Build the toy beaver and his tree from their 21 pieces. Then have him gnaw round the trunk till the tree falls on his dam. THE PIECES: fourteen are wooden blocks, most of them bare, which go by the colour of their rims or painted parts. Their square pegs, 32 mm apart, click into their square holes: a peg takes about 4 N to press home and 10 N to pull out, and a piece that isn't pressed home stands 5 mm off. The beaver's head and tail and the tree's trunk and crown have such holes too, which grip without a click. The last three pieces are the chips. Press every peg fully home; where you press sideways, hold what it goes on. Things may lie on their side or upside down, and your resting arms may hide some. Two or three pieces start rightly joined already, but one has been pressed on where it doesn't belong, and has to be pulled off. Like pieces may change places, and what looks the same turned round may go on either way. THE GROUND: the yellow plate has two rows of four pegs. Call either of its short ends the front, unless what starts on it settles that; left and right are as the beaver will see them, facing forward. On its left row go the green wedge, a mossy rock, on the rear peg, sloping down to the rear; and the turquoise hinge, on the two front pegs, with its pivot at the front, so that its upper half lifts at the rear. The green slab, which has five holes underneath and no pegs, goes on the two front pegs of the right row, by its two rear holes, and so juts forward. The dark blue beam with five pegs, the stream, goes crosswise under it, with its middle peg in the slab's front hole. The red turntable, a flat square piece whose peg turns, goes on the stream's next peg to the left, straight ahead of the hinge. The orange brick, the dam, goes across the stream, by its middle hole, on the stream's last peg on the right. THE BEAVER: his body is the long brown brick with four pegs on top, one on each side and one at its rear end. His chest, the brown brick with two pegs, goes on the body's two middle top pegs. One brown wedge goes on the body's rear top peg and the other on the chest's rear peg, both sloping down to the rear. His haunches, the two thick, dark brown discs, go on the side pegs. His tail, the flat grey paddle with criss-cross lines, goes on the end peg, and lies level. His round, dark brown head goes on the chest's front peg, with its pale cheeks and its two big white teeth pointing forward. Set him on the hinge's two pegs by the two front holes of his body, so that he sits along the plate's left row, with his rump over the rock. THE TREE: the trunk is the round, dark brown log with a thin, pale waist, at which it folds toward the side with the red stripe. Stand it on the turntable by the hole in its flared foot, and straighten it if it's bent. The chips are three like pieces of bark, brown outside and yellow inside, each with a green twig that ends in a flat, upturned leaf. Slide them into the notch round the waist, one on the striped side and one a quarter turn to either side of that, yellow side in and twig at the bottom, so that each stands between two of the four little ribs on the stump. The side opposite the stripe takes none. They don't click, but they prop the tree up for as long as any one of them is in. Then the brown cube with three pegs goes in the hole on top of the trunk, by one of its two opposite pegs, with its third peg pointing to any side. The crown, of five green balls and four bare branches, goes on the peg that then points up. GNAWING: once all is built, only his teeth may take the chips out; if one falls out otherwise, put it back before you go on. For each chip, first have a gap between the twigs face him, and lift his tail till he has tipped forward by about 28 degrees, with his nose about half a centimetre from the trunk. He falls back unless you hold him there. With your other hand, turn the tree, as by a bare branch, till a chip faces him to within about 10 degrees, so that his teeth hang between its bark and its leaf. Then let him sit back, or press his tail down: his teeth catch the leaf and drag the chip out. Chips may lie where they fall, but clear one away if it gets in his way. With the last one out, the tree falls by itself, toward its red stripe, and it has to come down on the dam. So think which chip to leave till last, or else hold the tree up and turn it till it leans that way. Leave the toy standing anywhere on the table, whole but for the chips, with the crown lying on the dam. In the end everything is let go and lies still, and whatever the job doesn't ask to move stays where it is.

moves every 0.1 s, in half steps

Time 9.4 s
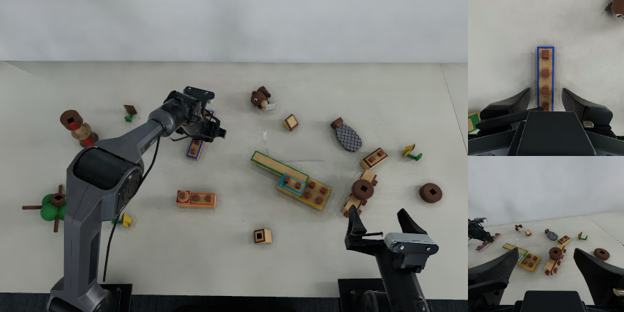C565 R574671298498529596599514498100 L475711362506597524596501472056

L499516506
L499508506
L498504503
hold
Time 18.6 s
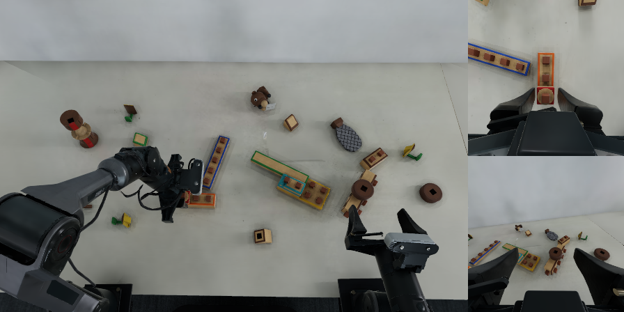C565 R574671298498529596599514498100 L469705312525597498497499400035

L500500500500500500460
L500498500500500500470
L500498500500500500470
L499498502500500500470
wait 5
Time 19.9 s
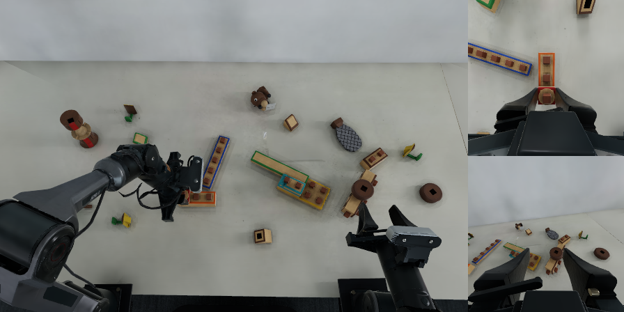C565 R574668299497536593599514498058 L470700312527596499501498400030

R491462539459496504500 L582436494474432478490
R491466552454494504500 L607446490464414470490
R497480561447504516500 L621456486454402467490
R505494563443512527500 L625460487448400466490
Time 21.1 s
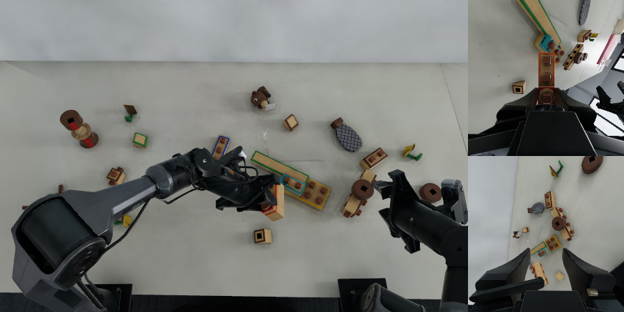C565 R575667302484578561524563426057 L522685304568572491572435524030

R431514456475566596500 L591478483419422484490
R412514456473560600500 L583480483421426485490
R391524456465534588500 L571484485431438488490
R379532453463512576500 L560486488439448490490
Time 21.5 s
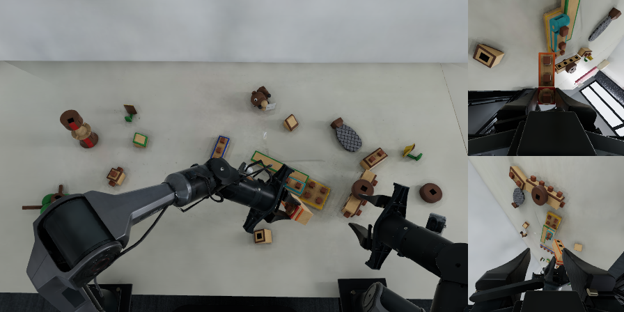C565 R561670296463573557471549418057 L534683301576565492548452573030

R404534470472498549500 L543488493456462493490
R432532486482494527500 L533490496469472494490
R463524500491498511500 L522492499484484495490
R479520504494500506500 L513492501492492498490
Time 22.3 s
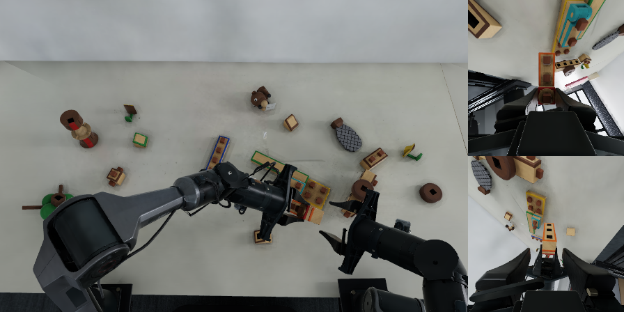C565 R550675294450571549467537413057 L539682300579562494534465587030

R495506497 L506496501
R498506496
R498506496
R498504496
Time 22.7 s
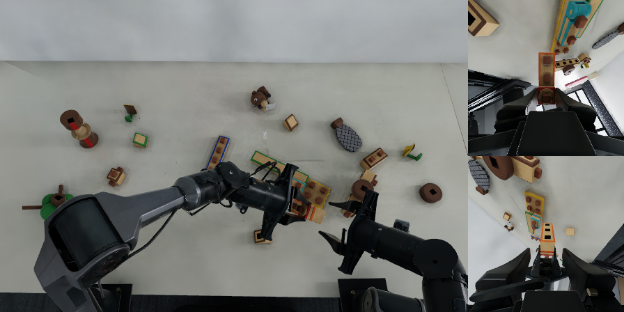C565 R549676294449571548467536413057 L539682300579561494534465587030

hold
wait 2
R493510505499502502500
R486518508498502503500
R482526515
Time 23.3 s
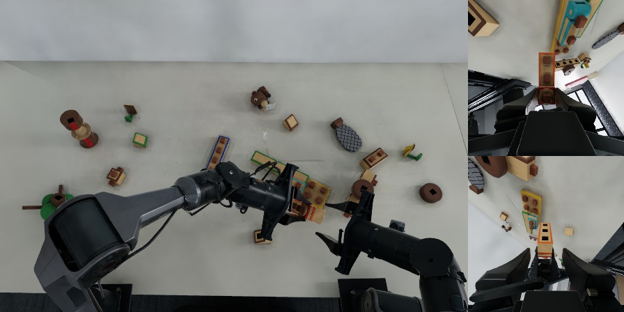C565 R548677293448572547468534412056 L540682300579561494534465587030

R482528524
R482528524
R484524523
R489518519
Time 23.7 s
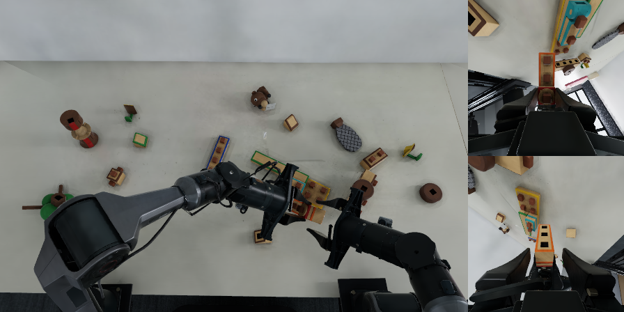C565 R544682297447571547466532412056 L540682300579561494534465587030

R491514516
R495508509
R499504506
hold
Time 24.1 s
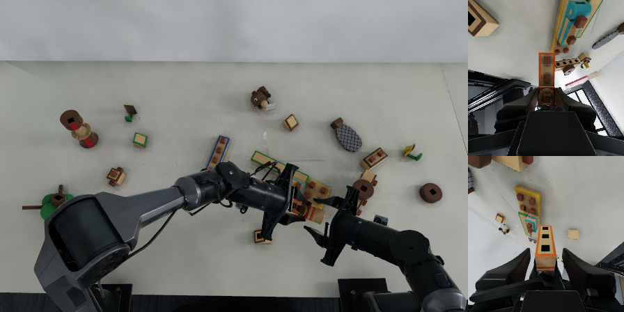C565 R543684298448571547465533412056 L540682300579561494534465587030

hold
hold
R502500501501500498460
R500500500501500498460
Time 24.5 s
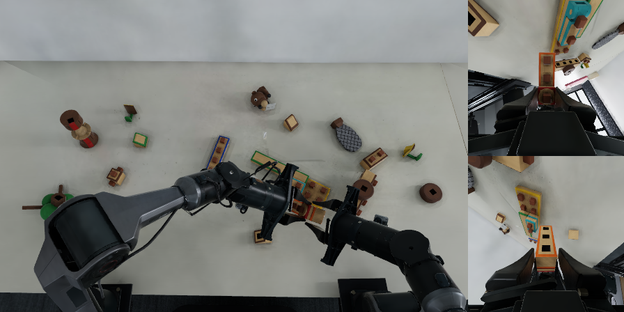C565 R544684298448571548465533412036 L540682300579561494534465587030

R500498500501500498460
R498498499500500500470
R498498499500500500470
R498498499500500500470
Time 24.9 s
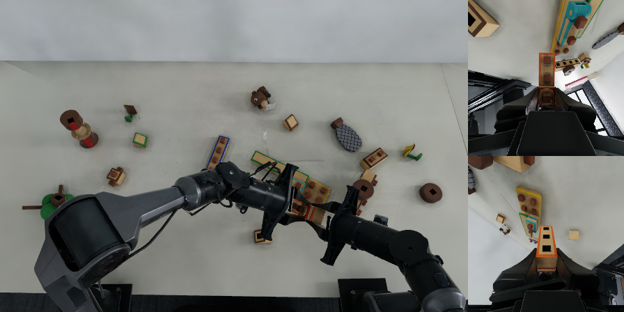C565 R544684298449571548465534412031 L539682300579562494534465587030

hold
hold
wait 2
R504504500 L495498504
R510510499499502497490 L491498511502498501490
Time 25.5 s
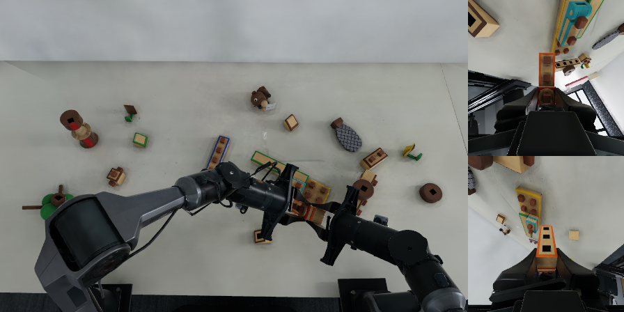C565 R544684298449571548465534412031 L540682300578562494535465587030

R510512494499500495490 L490498513
R513516494498500492490 L490496513502496501490
R514518492494506490490 L488496514
R515520490493508489490 L487496515
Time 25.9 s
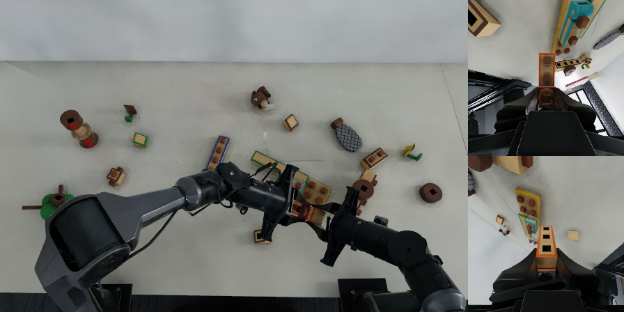C565 R544684298450572547465533412031 L539682299578562493535466587030

R517520494496510495490 L487494518
R517522494498510503490 L487494523504494500490
R518522497500504507490 L486492524505494499490
R518522497504496505490 L484492523505494499490
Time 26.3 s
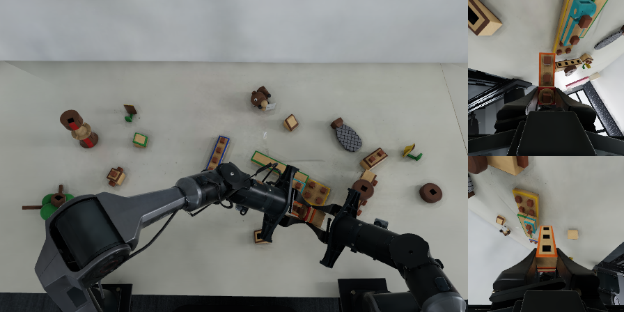C565 R544684297447570548463532413031 L540682299578562493535466587030

R518522497503490495490 L483492525504494500490
R518524497502490485490 L482494527504494500490
R519524495497496477490 L481494526504494500490
R522522494494502474490 L480492527504494500490
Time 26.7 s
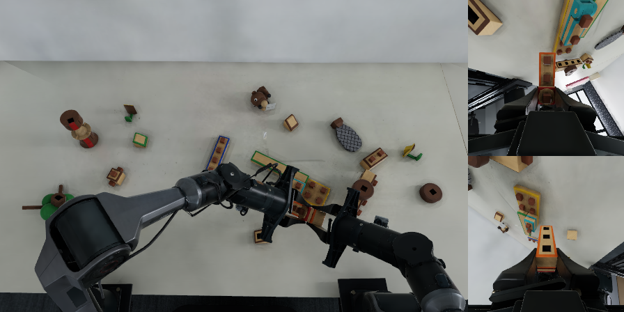C565 R544685297447571547467533412031 L540682299578562492535467588030

R524524495491510479490 L481492528504494500490
R523522497494514487490 L481490528505494499490
R523524497497508494490 L483490529507494500490
R522524499499504497490 L483490529507494500490
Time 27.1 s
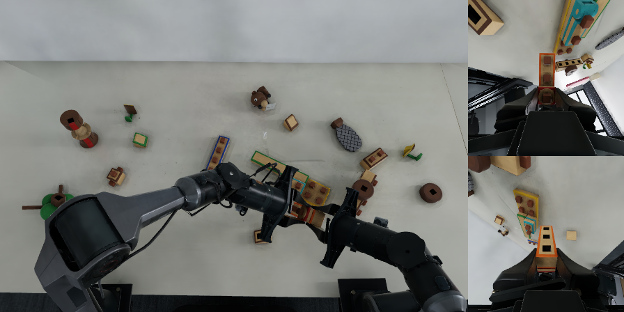C565 R543684297449573547465532412031 L539682299578562492535467588030

R524526498 L485492526507496500490
R524526498499504495490 L484494523504494500490
R524528498498506492490 L484494523504494500490
R524528498496506491490 L486496524504494500490
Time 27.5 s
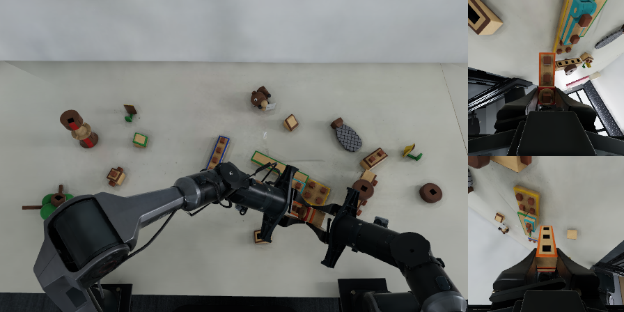C565 R543684297447571547466533412031 L539682299579561492535466587030

R525528496496506491490 L484496523504494500490
R525528496496506491490 L484496523504494500490
R525528496496506491490 L484496523504494500490
R525530496496506491490 L484496523504494500490
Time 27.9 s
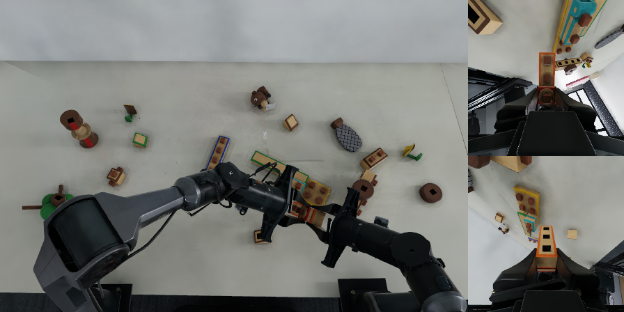C565 R543684297447571547466533412031 L539682299579561492535466587030

R524530498496506491490 L484496523504494500490
R524530495496506491490 L484496523504494500490
R524530495494506490490 L484496523504494500490
R525530496494506490490 L484496523504494500490
R525530496494506490490 L484496523504494500490
R523528497496504484490 L484496523504494500490
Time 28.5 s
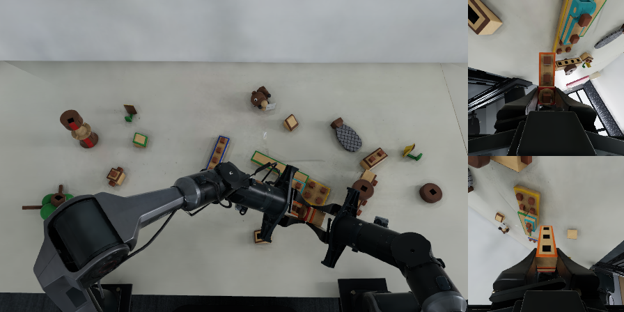C565 R543684297447571547466533412031 L539682299579561492535466587030

R523528497494502478490 L484496523504494500490
R524526498493508480490 L486496524504494500490
R524526498494514487490 L486494524504494500490
R525526496496516495490 L487494523504496500490
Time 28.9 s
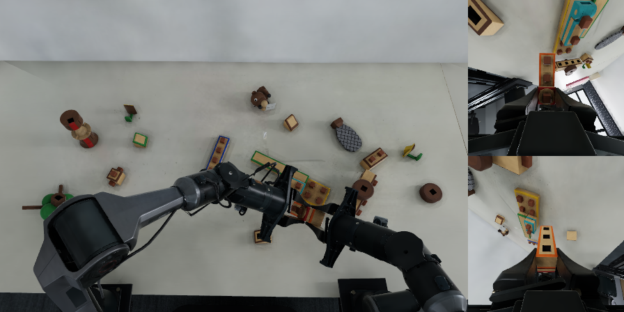C565 R543684297451574547466533412031 L539682299578561492535467588030

R525528496496514502490 L487494523504496500490
R525528496500508504490 L487494523504496500490
R524528498502502504490 L487494523506494501490
R524528498503498499490 L486496524506494501490
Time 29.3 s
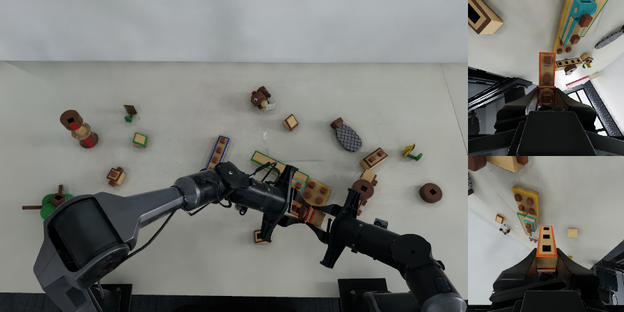C565 R543684297446569548463532413031 L539682299579561492535467588030

R523528500501494494490 L486496524506494501490
R523526500500494484490 L484496523504496500490
R523526497499494478490 L484496523504496500490
R523524497495502476490 L484496523506496501490
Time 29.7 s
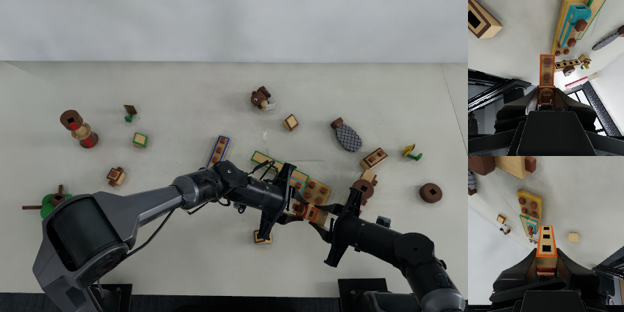C565 R546686298449572548468535412031 L538681302579562495533465588030

R513518494491504479490 L490496517504496500490
R505508499494508494490 L500502496
R507498508501512505490 L505506484
R506494513505508507490 L505506484
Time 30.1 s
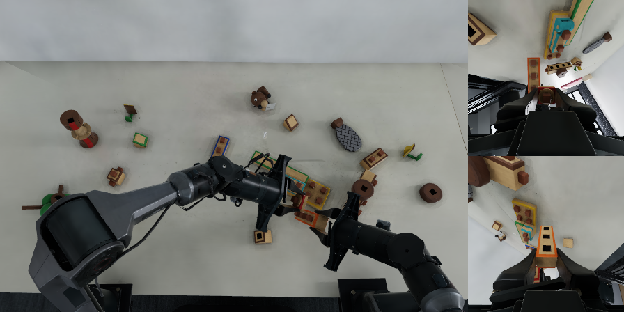C565 R547689296453576545467532411031 L537680305579562499530463588030

R505496507504504505490 L504506486
R502498504 L502506489
L500504493
L500504496
